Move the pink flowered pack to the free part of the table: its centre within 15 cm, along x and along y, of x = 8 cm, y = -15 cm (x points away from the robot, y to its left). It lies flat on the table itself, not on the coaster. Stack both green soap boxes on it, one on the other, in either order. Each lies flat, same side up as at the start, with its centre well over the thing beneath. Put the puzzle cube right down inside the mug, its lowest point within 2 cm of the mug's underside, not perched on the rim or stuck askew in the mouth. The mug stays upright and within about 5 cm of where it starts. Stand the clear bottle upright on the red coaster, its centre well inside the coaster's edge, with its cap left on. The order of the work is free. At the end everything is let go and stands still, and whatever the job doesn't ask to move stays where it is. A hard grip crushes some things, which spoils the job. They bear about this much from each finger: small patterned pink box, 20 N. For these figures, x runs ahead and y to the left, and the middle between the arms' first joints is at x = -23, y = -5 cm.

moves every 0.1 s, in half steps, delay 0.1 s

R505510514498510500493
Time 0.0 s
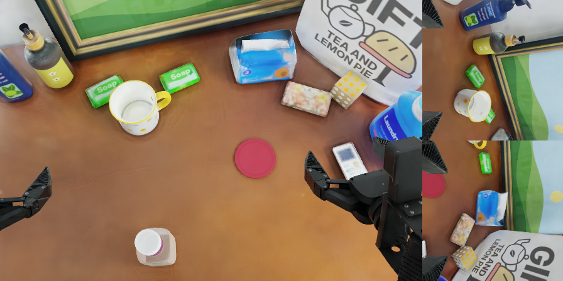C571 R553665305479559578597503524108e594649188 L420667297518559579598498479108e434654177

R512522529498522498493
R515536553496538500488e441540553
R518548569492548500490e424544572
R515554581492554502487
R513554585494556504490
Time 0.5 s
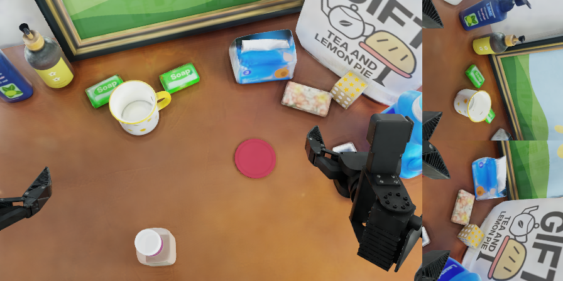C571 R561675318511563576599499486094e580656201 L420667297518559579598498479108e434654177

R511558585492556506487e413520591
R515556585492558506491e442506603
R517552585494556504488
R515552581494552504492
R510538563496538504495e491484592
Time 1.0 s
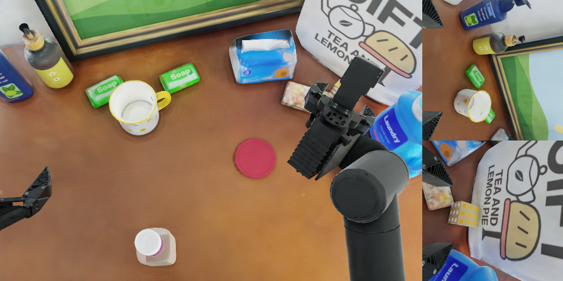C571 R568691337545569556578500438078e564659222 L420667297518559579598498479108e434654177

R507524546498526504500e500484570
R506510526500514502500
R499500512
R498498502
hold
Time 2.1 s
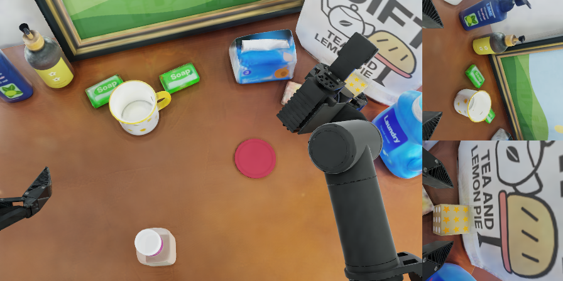C571 R572701347549571550571501429076e565656235 L420667297518559579598498479108e434654177

R529524522
R511516517500498498482
R511512511498500498482
R508504506500500498466e523492515
R504500504500500500475e529492512
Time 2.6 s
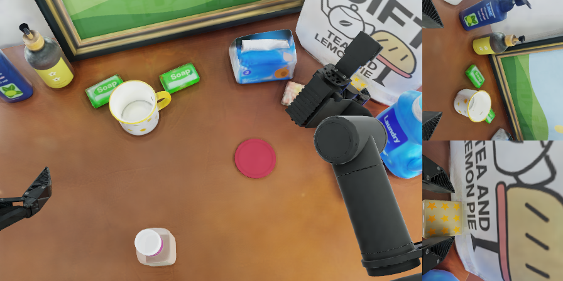C571 R577706351550571550570500429060e570654240 L420667297518559579598498479108e434654177

R504498502500500498483
R502498502500500498487
R500482500500500500487
R500468500500500500487
R490440501
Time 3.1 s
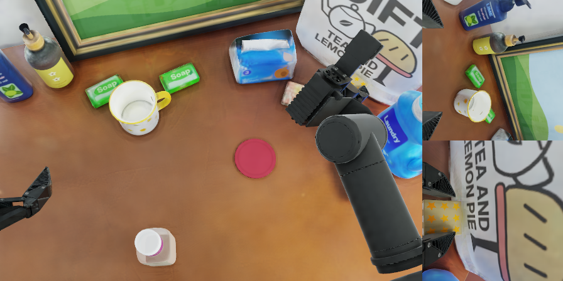C571 R577705351550571549570500429052e574653242 L420667297518559579598498479108e434654177

R478424501
R472428504e507492514
R474444504e507492514
R488470503
R496488504
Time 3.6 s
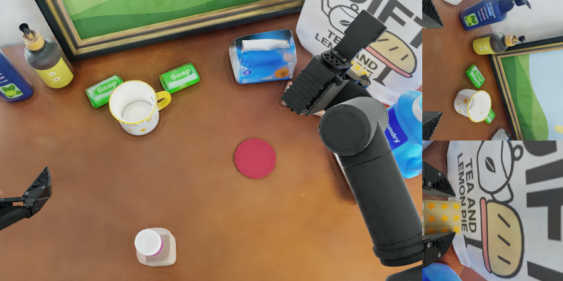C571 R573691351550571549570500429052e575652244 L420667297518559579598498479108e434654177

hold
hold
R476496495500488500490
R453492489500478500490
R417488477500460500490
R391484472500448500490
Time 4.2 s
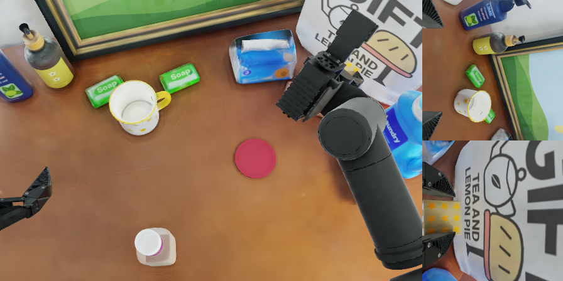C571 R565689350544571555578500438052e576653242 L420667297518559579598498479108e434654177

R378482467500442498490
R374482465500440500490
R372480465500438500490
R374478465502438498490
R374476469502440500490
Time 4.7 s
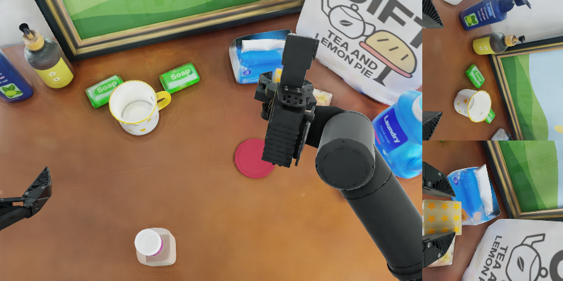C571 R530684341506571570600500492052e582652241 L420667297518559579598498479108e434654177

R374474469502440500490
R373472471502440500490
R373472471502438498490
R373474479502438498490
R373480485502440500490e472464567
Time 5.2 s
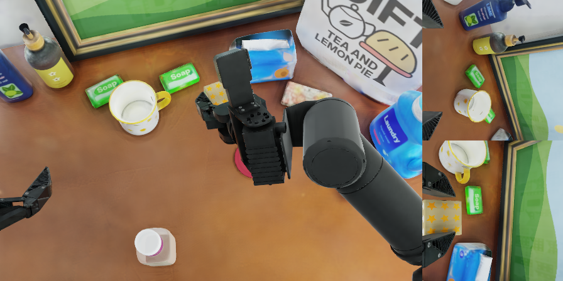C571 R500679333471571564591501541052e582647250 L420667297518559579598498479108e434654177

R370484497502440500490e464454574
R368488500502440498490
R379496519504446498490
R384504531504448498490
R416506531502462498490
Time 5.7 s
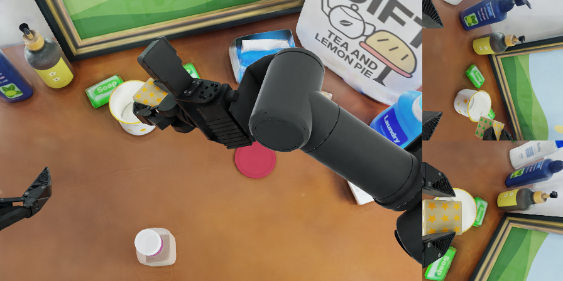C571 R467679332441570540557502582052e574635267 L420667297518559579598498479108e434654177

R442502527502474496490
R473502516502488498490
R490498507
hold
hold
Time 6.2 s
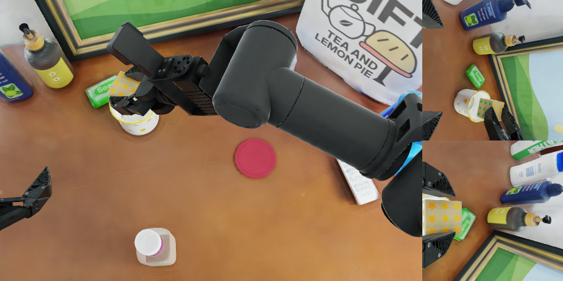C571 R457679335436571531544500590052e567627275 L420667297518559579598498479108e434654177

hold
R500520502
R502542502
R502564496
R502570494
R500558492
R502548492
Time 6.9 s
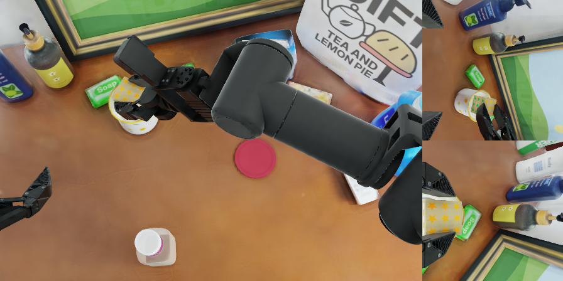C571 R457690337436570532544500590052e566629273 L420667297518559579598498479108e434654177

R500528496
R498520496
R498512496500500500514
R498506496500500500507
R498502498500500500505e502494504
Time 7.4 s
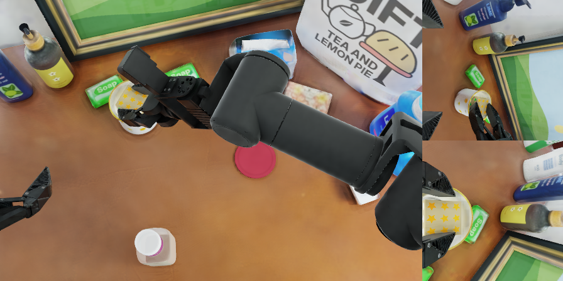C571 R457695336436570531544500590058e566631272 L420667297518559579598498479108e434654177

R500504496
R504504498
R504504498
R502504498
R502504498
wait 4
R502484500
R502466500
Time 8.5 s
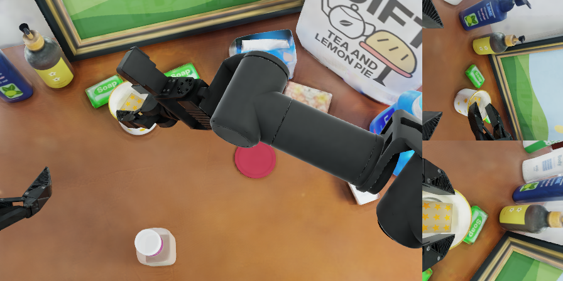C571 R457695336436570531544500590058e567630272 L420667297518559579598498479108e434654177

R526444505498498498500
R547428513498498498500
R589448525498498492500
R613472523499496490500
R629492523497496488500
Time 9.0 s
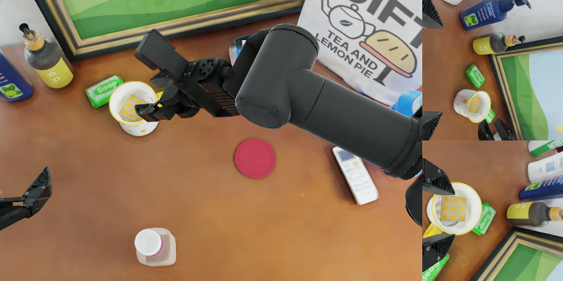C571 R471687336440575527542501591058e576624275 L420667297518559579598498479108e434654177

R629498519497494486500
R627500521497494486508
R627498521497496486508
R627500521499496486511
R627500519499496486507e559472481
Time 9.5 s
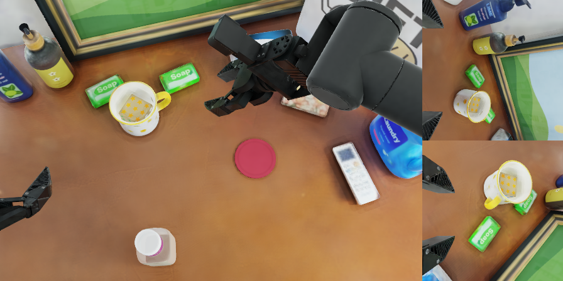C571 R504689339449584519537502593065e595615273 L420667297518559579598498479108e434654177

R627504519497496486508e553474479
R623506519497496488506
R625514521499494486508
R627520519497494486506
R619528517497496488500
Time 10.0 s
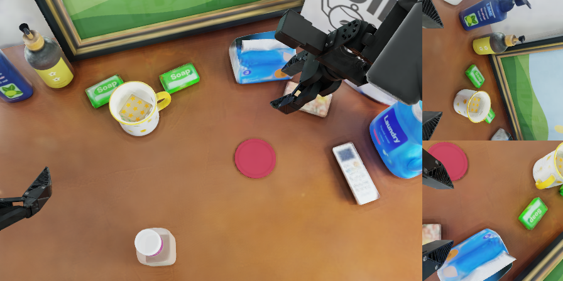C571 R540694342460591512532501595077e608608268 L420667297518559579598498479108e434654177

R613532519499498488500
R581528513499498490500
R553520511500498494500
R520504509
R508498506
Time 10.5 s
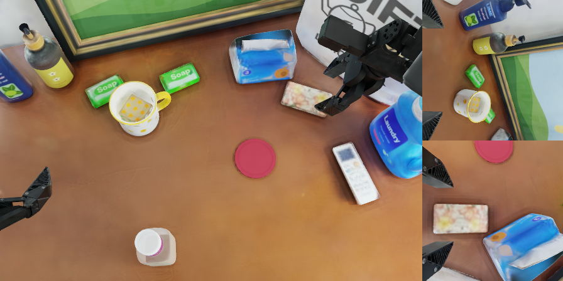C571 R558701344467594510531501595078e611607266 L420667297518559579598498479108e434654177

R496496504
R494496506
R496496504
R494496504
R494496504
R496496502
R496496502
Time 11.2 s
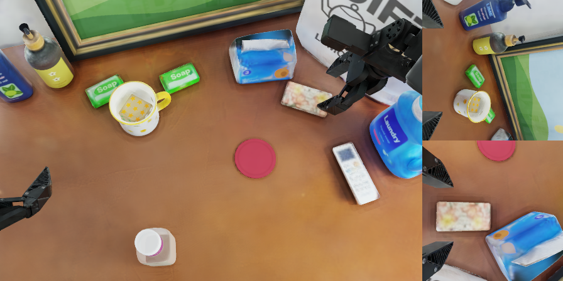C571 R559701344467594510531500595078e611607266 L420667297518559579598498479108e434654177

hold
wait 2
R492520502
R484542503
R478566501
R478576499498502498500
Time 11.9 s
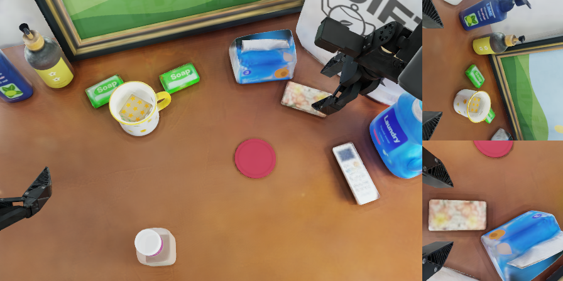C571 R556705346466593512530499595078e609609267 L420667297518559579598498479108e434654177

R482564497496502498495
R486546497496500500495
R494530500500500500490
R498524496500500500490
R500516496498500500490
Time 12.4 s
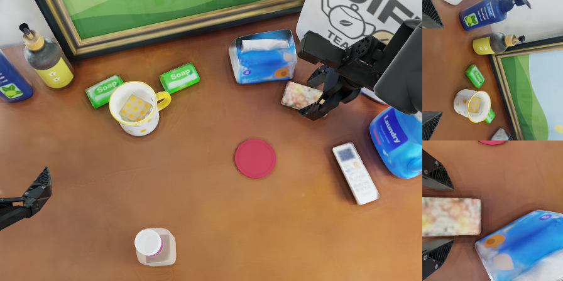C571 R552716347467594511531500595069e602615269 L420667297518559579598498479108e434654177

R502510496498500500490
R500506496500500500490
R502506496500500498490
R502504496498500498490
R502504498498500500490
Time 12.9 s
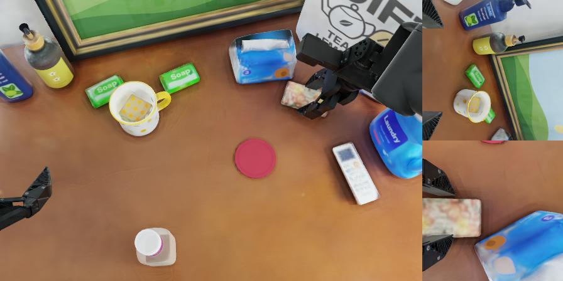C571 R552717347467594511531500595056e602615269 L420667297518559579598498479108e434654177

R500488498500500500490
R500474496500500500495
R495450490500500500495
R487432485500502500495
R483436485502500500505
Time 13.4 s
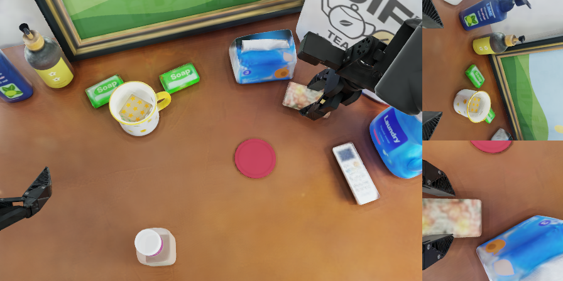C571 R552712344468594510531501595055e605613268 L420667297518559579598498479108e434654177

R483450487
R492474494
R496486502
R500494504
R500494504e502506496
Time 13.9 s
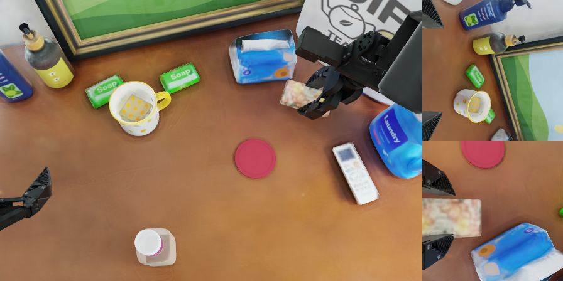C571 R549705341468594510531500595055e608609267 L420667297518559579598498479108e434654177

R500494504
hold
hold
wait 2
R487500481500502500500
R474502460500506500500
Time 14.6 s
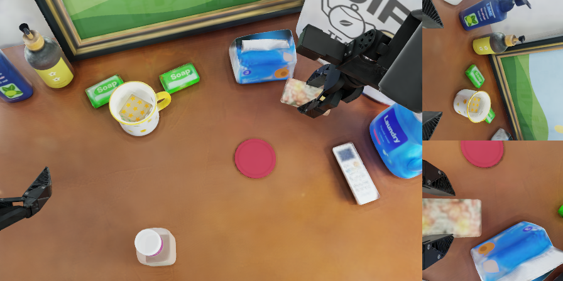C571 R549704341468594511532500595055e608611267 L420667297518559579598498479108e434654177

R452504425500508502500
R439504404500512502500
R426504388498512502500
R424502385498512502500
R421502383498512502500
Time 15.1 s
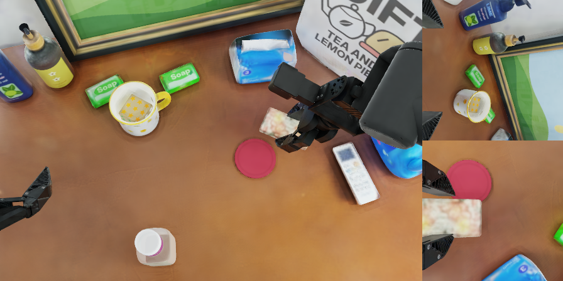C571 R536704321469594515542499591055e610617261 L420667297518559579598498479108e434654177

R421504383498514502500
R421504383498514504500
R421506381498514504500
R423516383498514502500
R423524383496514504500e457562451
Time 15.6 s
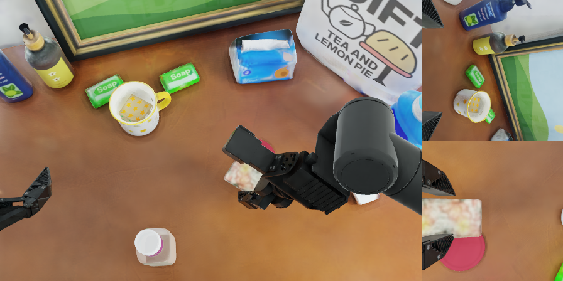C571 R517705293472594520553498585055e601636252 L420667297518559579598498479108e434654177

R441536408496510504500e482530471
R464544434498504500500
R484542467
R493538482
R502528496e508492506
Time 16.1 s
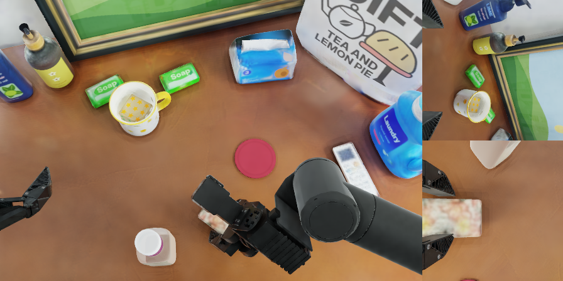C571 R506713277472594521558500581055e595645244 L420667297518559579598498479108e434654177

R502522496e507490510
R506512504500500498519
R506504504500502498519
R504500504500502500515
R502500504500500500506
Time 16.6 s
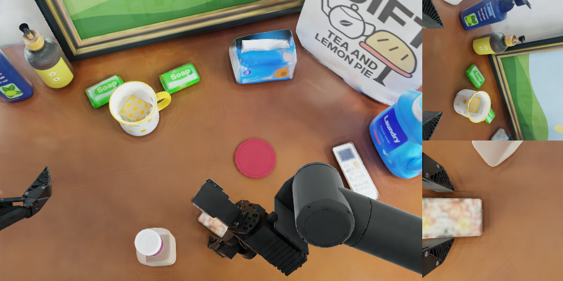C571 R506717276472594520559501581072e596644245 L420667297518559579598498479108e434654177

R502502504
R502500504
hold
hold
R502482500
R502466498
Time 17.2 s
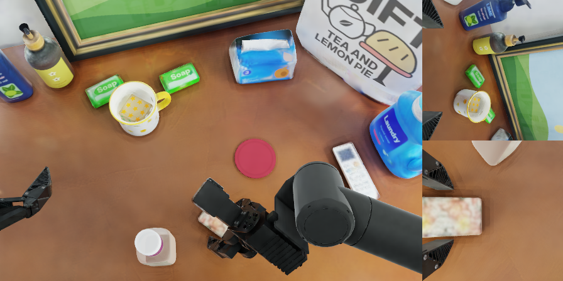C571 R507716276472594519559500581073e597643245 L420667297518559579598498479108e434654177

R494432494506492506500
R489406487509482513500
R475402477515468525506e553458511
R464412472518458533506e568448504
R464426464516454533510
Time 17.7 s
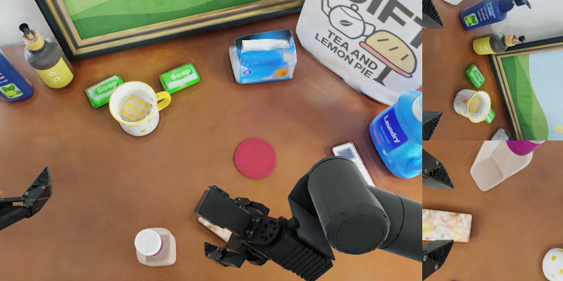C571 R502698272456588520544502590075e603638247 L420667297518559579598498479108e434654177

R462436460514454535508
R466444460510458533509
R472452456506458530506
R478466471503468524500
R489480479501480516500
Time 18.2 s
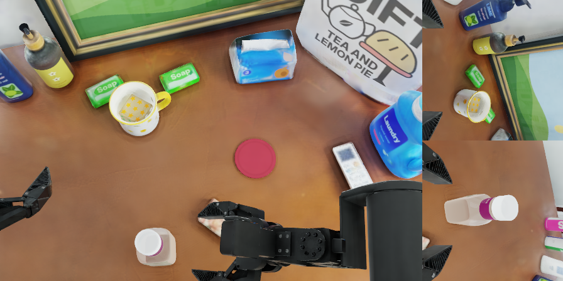C571 R492682263427568505506500600087e618624244 L420667297518559579598498479108e434654177

R494492492500490508500
hold
hold
hold
hold
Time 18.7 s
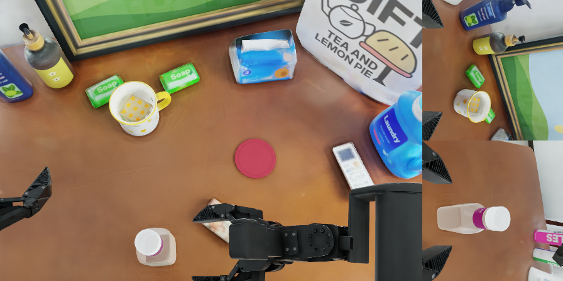C571 R490680261423564499500500600087e620623244 L420667297518559579598498479108e434654177

R486512501
R472524502500496500500
R448542499500492500500
R434554500500492500500
R438548496
R450538495
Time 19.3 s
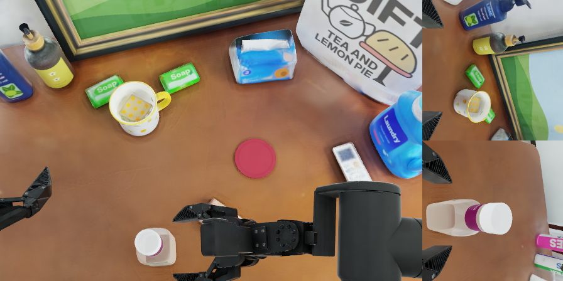C571 R479690262423564496495500600087e611631248 L420667297518559579598498479108e434654177

R464528496
R472522494
R482516495498498500480
R486512495498498500480
R492506498500500500461
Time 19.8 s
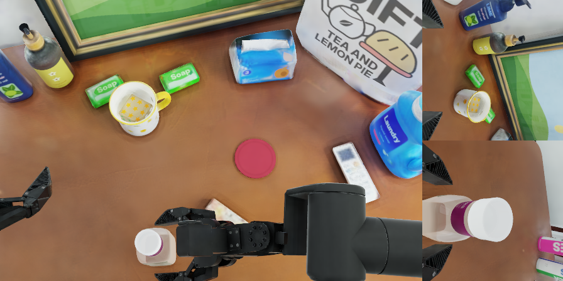C571 R473695262423564496495500600074e604636250 L420667297518559579598498479108e434654177

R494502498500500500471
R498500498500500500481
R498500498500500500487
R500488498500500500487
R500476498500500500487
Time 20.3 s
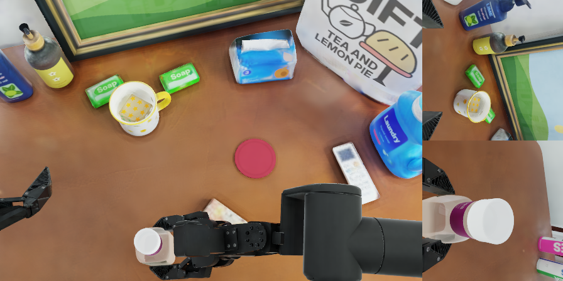C571 R472695262423564496495500600059e603636250 L420667297518559579598498479108e434654177

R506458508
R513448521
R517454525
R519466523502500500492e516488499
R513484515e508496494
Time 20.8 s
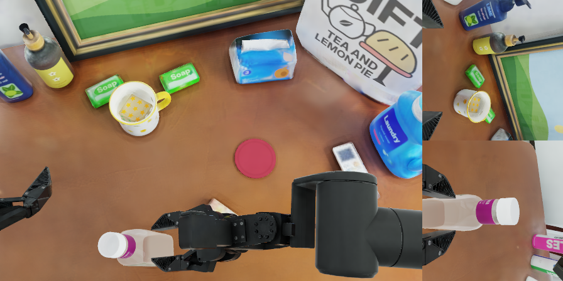C571 R475686264423564496494500600047e606633251 L420667297518559579598498479108e434654177

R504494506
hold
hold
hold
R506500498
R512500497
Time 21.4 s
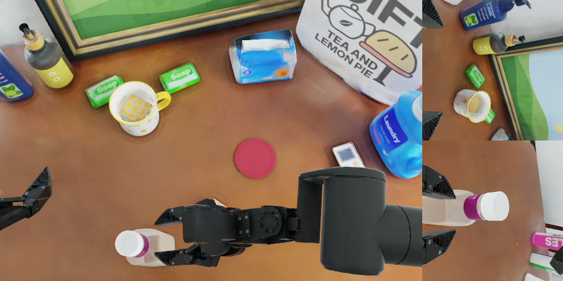C571 R476685266423564496495500600046e607633251 L420667297518559579598498479108e434654177

R516500499
R516502497
R516502495500500500514
R518504493500500500514
R517506489498500500529
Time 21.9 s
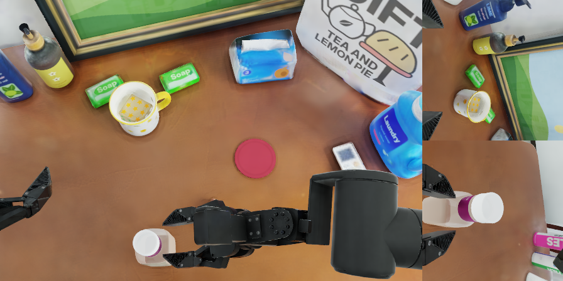C571 R480685265423564496495499600056e610631249 L420667297518559579598498479108e434654177

R515510485498500500523
R509506482500500500526
R507506484500500500516
R503502490500500500509
R502502496
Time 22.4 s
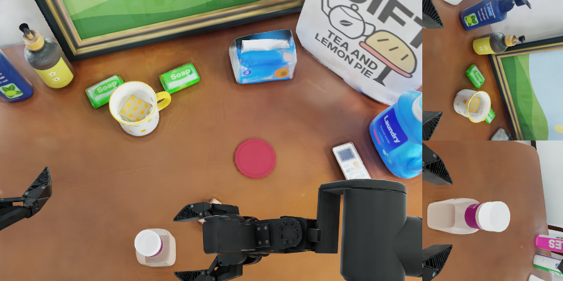C571 R483686263423564496495500600086e613630247 L420667297518559579598498479108e434654177

hold
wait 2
R488516497
R476532495
R462540492
R458540494
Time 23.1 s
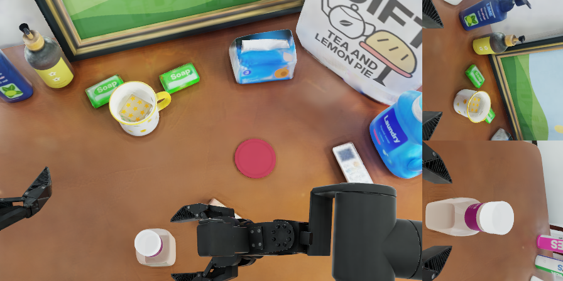C571 R480690262424564497495499600088e610632247 L420667297518559579598498479108e434654177

R464530496
R472522496
R480516499498502500479
R484512497498502500479
R492506498500500500462
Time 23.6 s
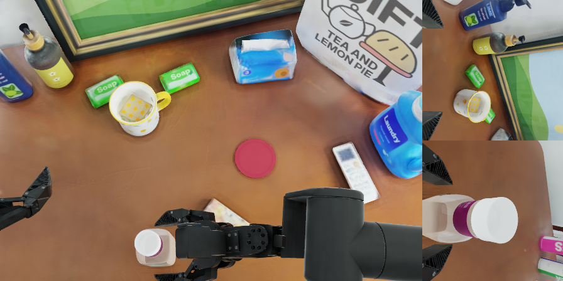C571 R473696262423564497496500600079e603638248 L420667297518559579598498479108e434654177

R498504498500500500472
R500502500500500500482
R500502500500500500487
R500502500500500500487
R500502500500500500487
R500490500
R500478500
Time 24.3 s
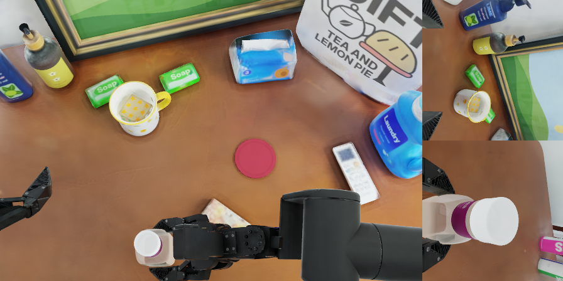C571 R472697261423564497496500600059e603638248 L420667297518559579598498479108e434654177

R507458510
R513442523
R516450529
R516462527
R511480517
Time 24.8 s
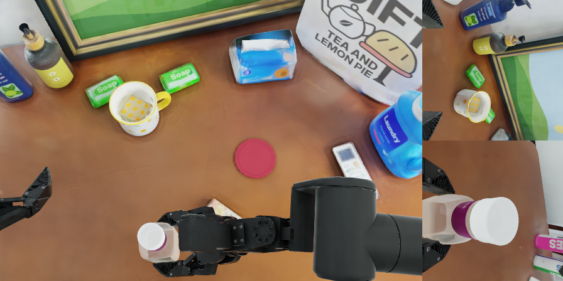C571 R475688264424564496496501600059e605635249 L420667297518559579598498479108e434654177

R501488510
R498494502
R498494502
R496494502
R496494502
R498494502
R498494502
hold
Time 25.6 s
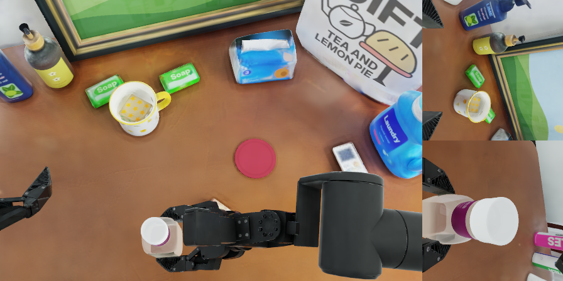C571 R476687265424564497496500600059e607634250 L420667297518559579598498479108e434654177

hold
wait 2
R517500517
R532500534500504500490
R564502568500508498490
R581500583500508500490
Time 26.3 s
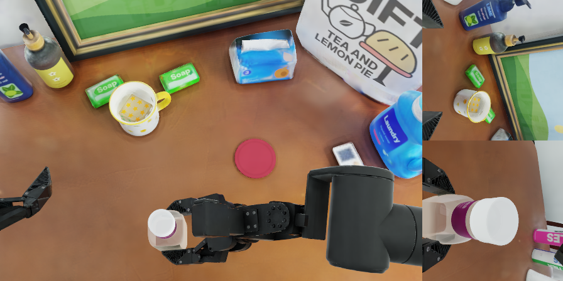C571 R482686270423563496496501600059e611629249 L420667297518559579598498479108e434654177

R598502604502512498490
R600504602502512498490
R600502604502512498490
R600504602500512498490
R600510602500510498490
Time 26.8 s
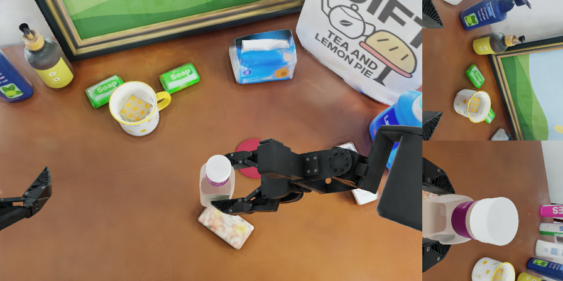C571 R505685295423563503505501600059e621620245 L420667297518559579598498479108e434654177

R598516600500510498490
R578530579502510496490e502504492
R557538557502508498490e494516494
R525542521
R512544507
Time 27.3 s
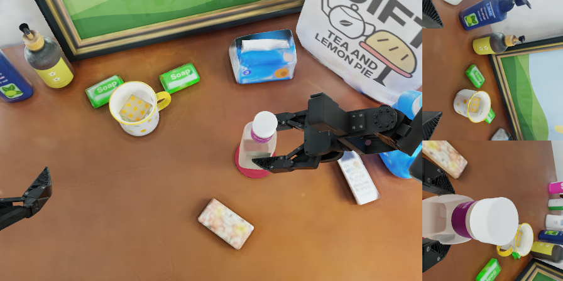C571 R520690311423564508510499599059e623618244 L420667297518559579598498479108e434654177

R500532496
R502526494
R502516496498500498524
R502512496498500498524
R502508498500500500520
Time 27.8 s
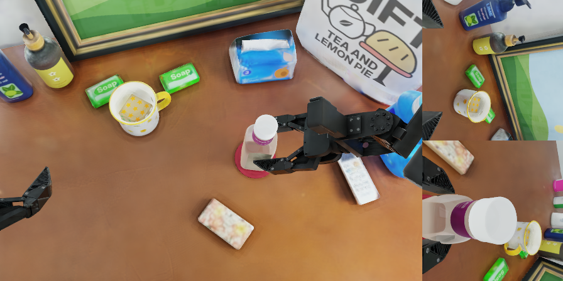C571 R521696312423564508511500599074e622620244 L420667297518559579598498479108e434654177

R502506498500500500508
R504508496
R502508496
R502506496
R502504498
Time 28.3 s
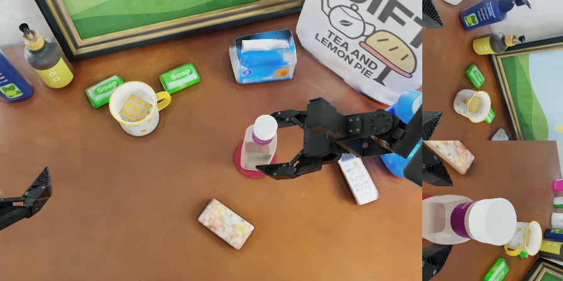C571 R521696311423564508510500599082e622620244 L420667297518559579598498479108e434654177

hold
hold
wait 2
R514488499 L505510514494508502491
R526478497 L508520531490516503491
R554452497 L515534559482530507485
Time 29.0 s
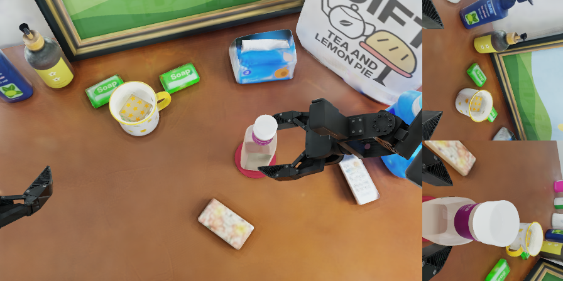C571 R524695311424564508511500599082e624617242 L421669299521562576596499474103e427652184

R572434494 L520546575475540511489
R588424497502500498515 L519550589473544516485
R589424493500500498515 L521554591471546518490
R572440496500502498523 L523554593473548520485
R552458497502502500516 L519554595475548523489
